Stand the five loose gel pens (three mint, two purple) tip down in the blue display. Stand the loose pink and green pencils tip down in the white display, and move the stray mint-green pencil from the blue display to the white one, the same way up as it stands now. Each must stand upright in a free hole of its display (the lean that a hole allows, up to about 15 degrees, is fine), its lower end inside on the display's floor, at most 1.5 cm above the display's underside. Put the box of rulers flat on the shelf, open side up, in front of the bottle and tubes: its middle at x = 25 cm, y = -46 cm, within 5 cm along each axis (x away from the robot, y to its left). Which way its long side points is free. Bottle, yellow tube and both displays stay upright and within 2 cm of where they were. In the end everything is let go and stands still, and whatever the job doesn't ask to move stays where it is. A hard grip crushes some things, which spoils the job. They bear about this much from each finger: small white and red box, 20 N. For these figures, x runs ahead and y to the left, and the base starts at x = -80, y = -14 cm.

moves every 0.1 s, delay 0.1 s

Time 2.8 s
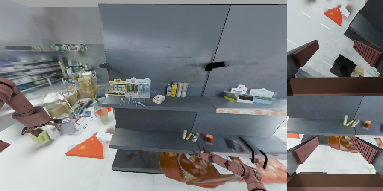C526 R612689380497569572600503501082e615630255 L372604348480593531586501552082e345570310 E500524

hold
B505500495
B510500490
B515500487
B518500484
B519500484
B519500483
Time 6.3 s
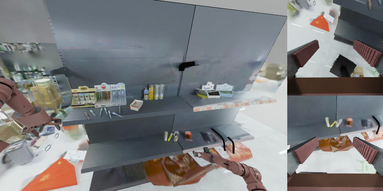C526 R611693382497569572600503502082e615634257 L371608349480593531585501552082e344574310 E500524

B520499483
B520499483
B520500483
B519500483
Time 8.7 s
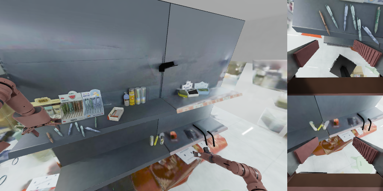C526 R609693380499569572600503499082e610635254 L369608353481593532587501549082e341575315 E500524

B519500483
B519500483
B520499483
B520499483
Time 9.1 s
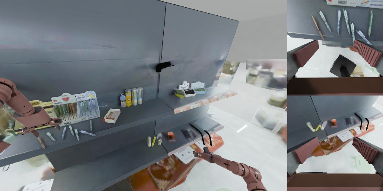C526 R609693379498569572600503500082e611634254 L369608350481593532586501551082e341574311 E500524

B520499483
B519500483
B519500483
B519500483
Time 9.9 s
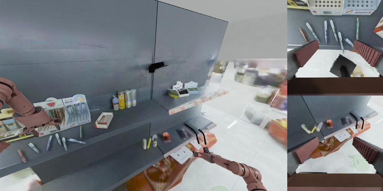C526 R614692379498569572600503500082e617633254 L374607349481593532586501551082e346573310 E500524

hold
hold
hold
hold
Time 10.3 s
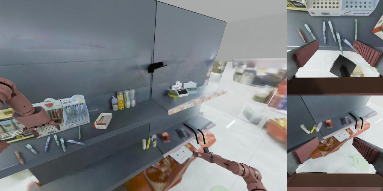C525 R612691382497569572600503501082e616632257 L372606349480593531586501552082e345572311 E503526

E672550
E672550
E625517
E555501
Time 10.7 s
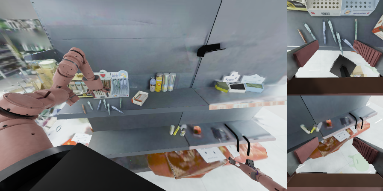C535 R657687322527569567592503461082e610629206 L425603389495593537599501513082e385569365 E525534

E511500
hold
hold
L480507506499493499491
L460514512497486499491
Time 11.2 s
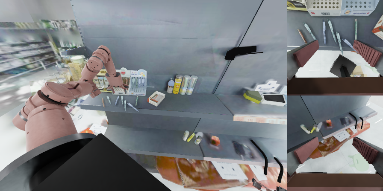C535 R673688291539569561583503444082e604630186 L456604402502593537600500496081e411570384 E534534

L453517513496484500485e452503485
L453517512496484499491e453501482
L451517513496484500486
L453517512496484500491
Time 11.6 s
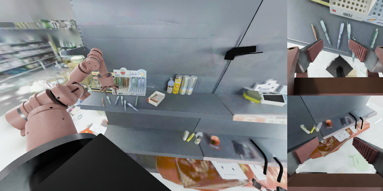C535 R673688291539569561583503444082e604630186 L436610408495595532598499519063e394573378 E534534

L456516511497485500486e475509482
L459516511497485499491e476505483
L468511508497489500492
L480507504498493500500
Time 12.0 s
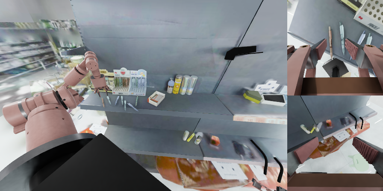C535 R673688291539569561583503444082e604630186 L418617413489596525592500540047e385578371 E534534

L491503502499497500500
L498501500e496497498
Le496497499
hold
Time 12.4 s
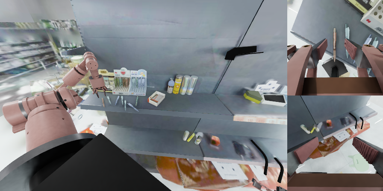C535 R673688291539569561583503444082e604630186 L415618414489597523590500544045e383579370 E534534

hold
hold
L499509502494500497490
L498516503488500495490
L497517503488500495485
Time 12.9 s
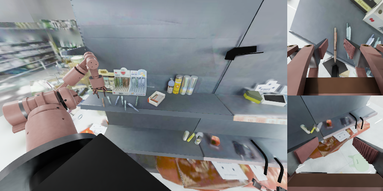C535 R673688291539569561583503444082e604630186 L414621414491598517590501544039e383578370 E534534

L497517503488500495490
L498515502491500497493
L499512502495500498500
L500508501
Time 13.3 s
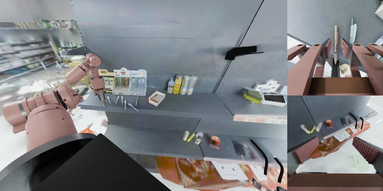C535 R673688291539569561583503444082e604630186 L414628416497600502590502543026e384578371 E534534

L500505500
L500503500
hold
hold
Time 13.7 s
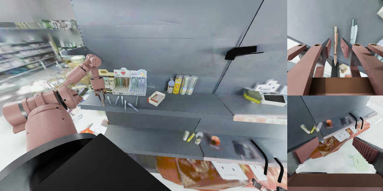C535 R673688291539569561583503444082e604630186 L413629416498600501590502544025e384578371 E534534

hold
L500501500
L500502499
L500503500
L500503500
L500502500
L500502500
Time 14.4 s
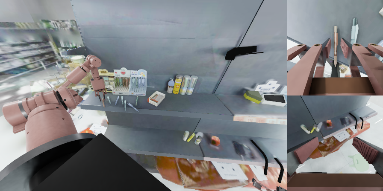C535 R673688291539569561583503444082e604630186 L413630416498600501590502543025e384578371 E534534

L500503500
L500503500
L500502500
L500503500
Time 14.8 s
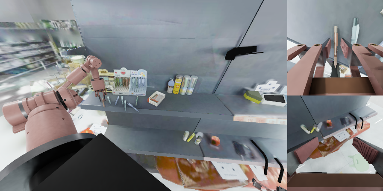C535 R673688291539569561583503444082e604630186 L413631416498600501590502543025e384579370 E534534

L500503500
L500502500
L500502500
L500503500
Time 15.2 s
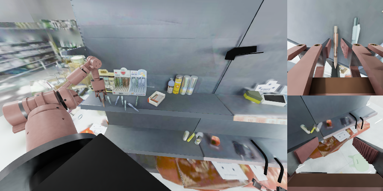C535 R673688291539569561583503444082e604630186 L413632416498600501590502544025e384579370 E534534

L500503500
L500500500
L500500500
hold
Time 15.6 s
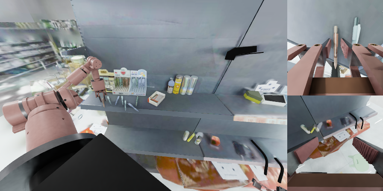C535 R673688291539569561583503444082e604630186 L413632416498600501590502543025e384579370 E534534

L500500500
L500499499
L500498499
hold
L500499500500500500483
L500499500500500500483
L501500500500500500491
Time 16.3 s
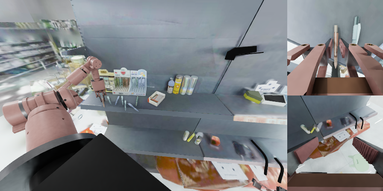C535 R673688291539569561583503444082e604630186 L413632416498600501590502543013e384579370 E534534

L500500500
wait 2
L502487500502500500500
L503474500504501501500
L507473508512504503500
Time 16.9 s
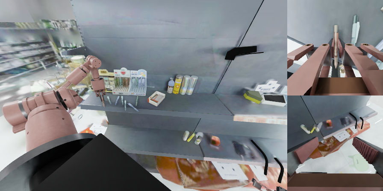C535 R673688291539569561583503444082e604630186 L414629415497600502590502543009e384579370 E534534

L510476513518505504500
L512479515522506505500
L515480519525508506500
L516481518525508506500
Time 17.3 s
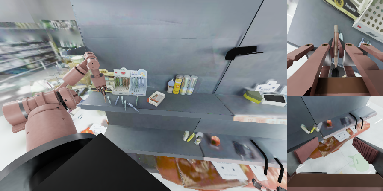C535 R673688291539569561583503444082e604630186 L419617422492594533594496535009e383578370 E534534

L515481517525508506500
L515481517525508507500
L514482517525507507500
L515483516525508507500
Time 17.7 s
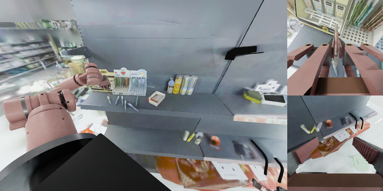C535 R673688291539569561583503444082e604630186 L426608431491573568597492522009e380581366 E534534

L514483516525508507500
L515483515525508506500e560620448
L522485513527507503500e530579444
L517487517527506504500e494536447
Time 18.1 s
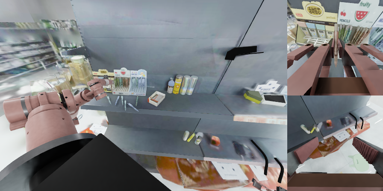C535 R673688291539569561583503444082e604630186 L433597439495540591600496507009e387603355 E534534

L510497518521506505500
L502502520517505503500
L499507521514504502500
L498506516510502502500
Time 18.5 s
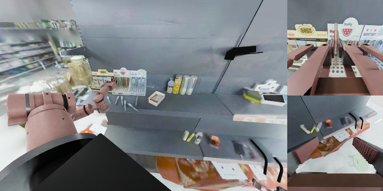C535 R673688291539569561583503444082e604630186 L438594448504508600600499496009e382612338 E534534

L498505511506501501500
L499502506503501500500
L499502501
hold
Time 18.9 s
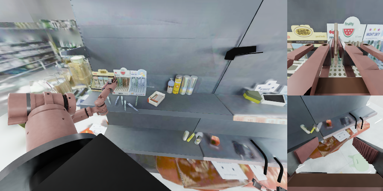C535 R673688291539569561583503444082e604630186 L438596452506500600600501494009e380613334 E534534

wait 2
L499504501
L499508501
L499511500
L499511500
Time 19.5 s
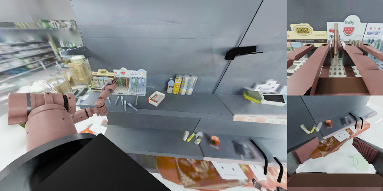C535 R673688291539569561583503444082e604630186 L438598452506500600600500494009e380613333 E534534

L499512500
L499513500
L500513500
L500512500
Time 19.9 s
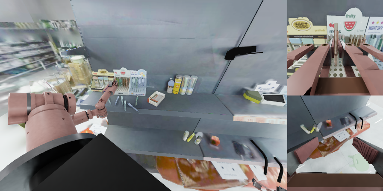C535 R673688291539569561583503444082e604630186 L437603452506499600600500494009e381614330 E534534

L500512500
L500511500
L499509500
L499507500
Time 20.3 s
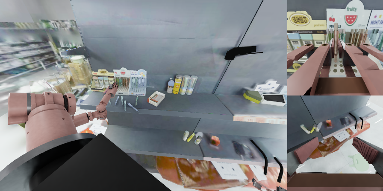C535 R673688291539569561583503444082e604630186 L437608452506499600600500494009e382615329 E534534

L500504500
L500502500
hold
hold
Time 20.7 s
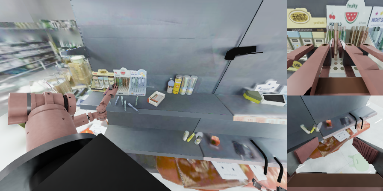C535 R673688291539569561583503444082e604630186 L437609452506499600600501494009e382615328 E534534

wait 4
L500501500500500500508
L500501500500500500508
L500500494500500500508
L500500489
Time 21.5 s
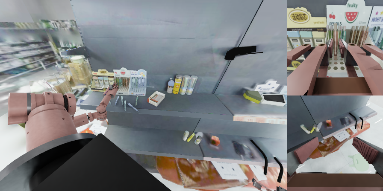C535 R673688291539569561583503444082e604630186 L437609452506499600600500494016e382615328 E534534

L504499486
L507497485
L522495493498500500506
L535493502497500499506
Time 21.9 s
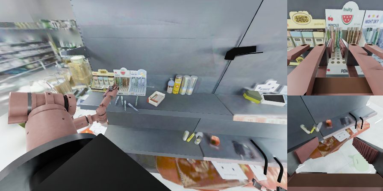C535 R673688291539569561583503444082e604630186 L440609446506500600600501494019e384617326 E534534

L546489508497501498509
L551488511496501498506
L552487512497501498508
L553486513497501498506
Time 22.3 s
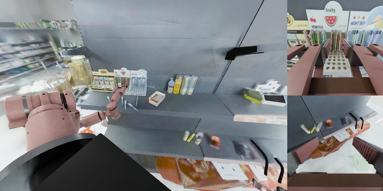C535 R673688291539569561583503444082e604630186 L459605450506506600600500494029e400621337 E534534

L550487512497501498509e547495532
L547487511497501498506e544491529
L535490508498500499505
L523492505
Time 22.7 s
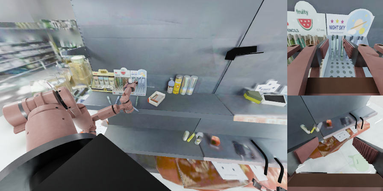C535 R673688291539569561583503444082e604630186 L479601454507511599600497493038e419620349 E534534

L511496502
L503498501
hold
hold
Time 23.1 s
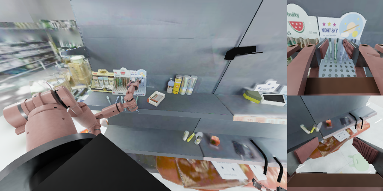C535 R673688291539569561583503444082e604630186 L483599455507511599600497494039e424619351 E534534

L499502503499500500490
L499503507499501499490
L499502509500501499483
L499502509500500500489
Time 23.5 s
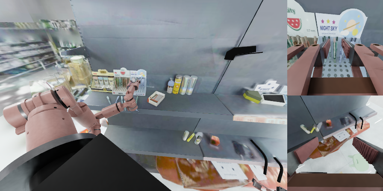C535 R673688291539569561583503444082e604630186 L484601457508513599600496493028e424619351 E534534

L500502509500500500493
L500501510
L500501509
L500501508
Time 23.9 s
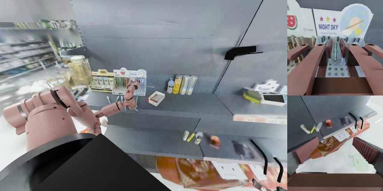C535 R673688291539569561583503444082e604630186 L484602461508513599600496492019e424618353 E534534

L500500506
L501500504
L501500502500500499488
L500499500500500499488
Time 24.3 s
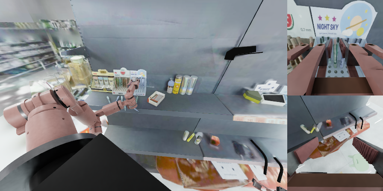C535 R673688291539569561583503444082e604630186 L484602463508513599600496492015e424617354 E534534

L499500500500500500495
hold
hold
hold
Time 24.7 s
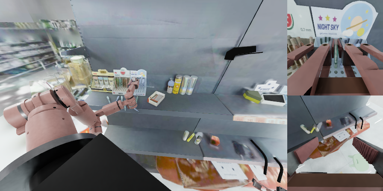C535 R673688291539569561583503444082e604630186 L484602463508513599600495492008e424617354 E534534

hold
hold
L500489501
L499478503
L500474501
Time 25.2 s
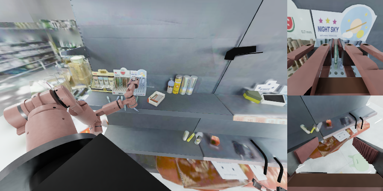C535 R673688291539569561583503444082e604630186 L484599463508513599600495492008e424616355 E534534

L500475497
L498476487501500500500
L496476479502500500500
L487482471505500502500
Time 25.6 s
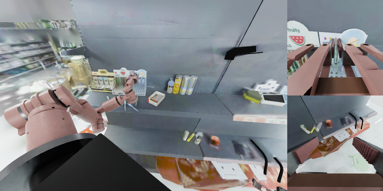C535 R673688291539569561583503444082e604630186 L482587460507511599600496493008e425615357 E534534

L478487465508499503500
L466495472507499503500
L457500481506500503500e447503485
L455506494503500502500e445496489
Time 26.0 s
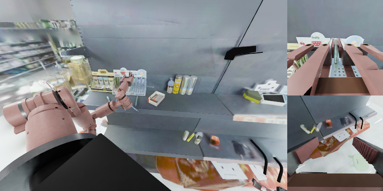C535 R673688291539569561583503444082e604630186 L471582448507501600600499493008e415618350 E534534

L458509504
L466511508
L474513509
L482510507
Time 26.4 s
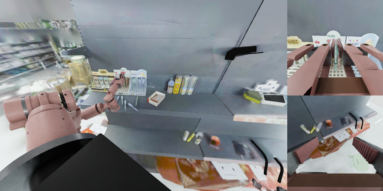C535 R673688291539569561583503444082e604630186 L455585449507499600600500493008e396616346 E534534

L489506505
L495502502
hold
hold
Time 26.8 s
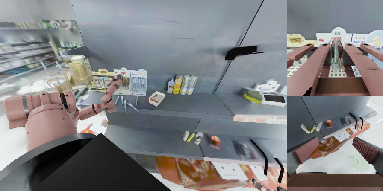C535 R673688291539569561583503444082e604630186 L451588451507500600600501493008e391615343 E534534

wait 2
L501504502
L501508504
L501509504
L501510503
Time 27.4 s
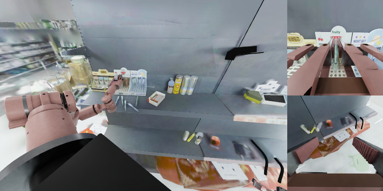C535 R673688291539569561583503444082e604630186 L451589452507499600600501493008e391615343 E534534

L500511501
L499512500
L499513500
L500514500
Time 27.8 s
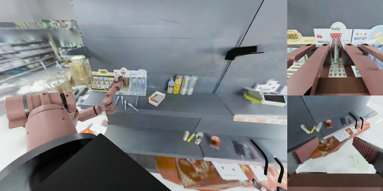C535 R673688291539569561583503444082e604630186 L451592453507498600600501493008e391616341 E534534

L500514500
L500515500
L500500500500500500500 B500500500
L500500500500500500500
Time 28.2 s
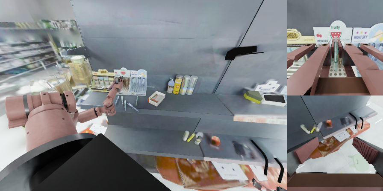C535 R673688291539569561583503444082e604630186 L451595453507497600600502493009e391616340 E534534

L500508500
hold
hold
hold
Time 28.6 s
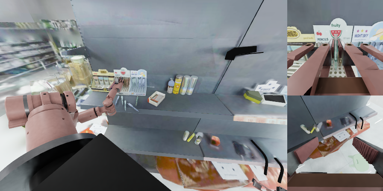C535 R673688291539569561583503444082e604630186 L451595453507498600600501493008e391616340 E534534

hold
L500498500
L500495499
L499494498499500500500
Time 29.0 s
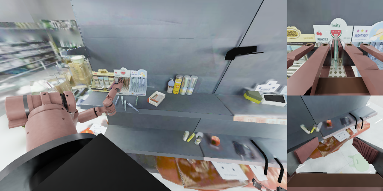C535 R673688291539569561583503444082e604630186 L451595452507498600600501493008e391616340 E534534

L499495497
L500496498
L500498499499500499500
hold
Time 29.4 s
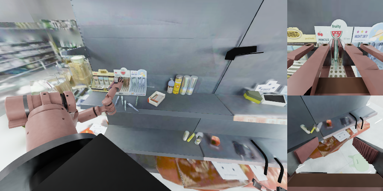C535 R673688291539569561583503444082e604630186 L451594452507500600600501493008e391616340 E534534

hold
hold
hold
L500504500
L500507499
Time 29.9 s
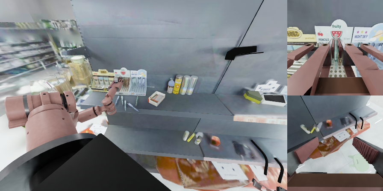C535 R673688291539569561583503444082e604630186 L451594451507500600600500493008e391616340 E534534

L499509499
L499510500
L500512500
L500513500
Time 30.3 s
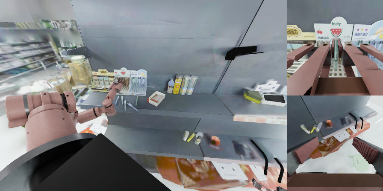C535 R673688291539569561583503444082e604630186 L451597451507500600600501493008e390617339 E534534

L499512500
L499511500
L500509500
L500507500
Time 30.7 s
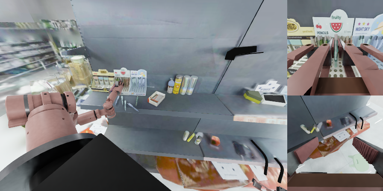C535 R673688291539569561583503444082e604630186 L451602451507500600600501493008e390618337 E534534

L500504500
L500503500
hold
hold
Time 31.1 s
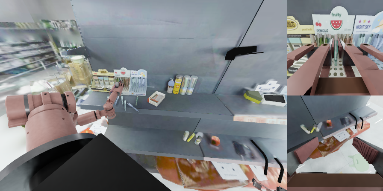C535 R673688291539569561583503444082e604630186 L451603451507500600600501493008e390618336 E534534

hold
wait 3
L500500499500500500508
L500500497500500500508
L499500490500500500507
